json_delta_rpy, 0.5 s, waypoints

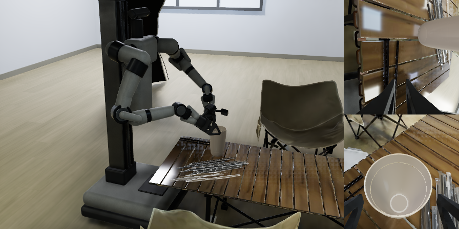R 435 42 150, 56 60 -58, 74 -68 0, 89. L 367 238 80, 31 -69 -66, 9 -67 74, 14. Base. Camera 868 -1673 875, -34 88 -34, 93 36 0

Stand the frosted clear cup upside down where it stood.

{"right": {"position": {"x": 21.0, "y": 23.2, "z": -22.0}, "rotation": {"roll": -0.5, "pitch": -0.1, "yaw": 0.0}, "grip": 0.83}, "left": {"position": {"x": 0.5, "y": -0.3, "z": 0.5}, "rotation": {"roll": 0.2, "pitch": 0.4, "yaw": 0.0}}, "base": {"forward": -0.6, "left": -0.5, "turn_left": 0.0}}
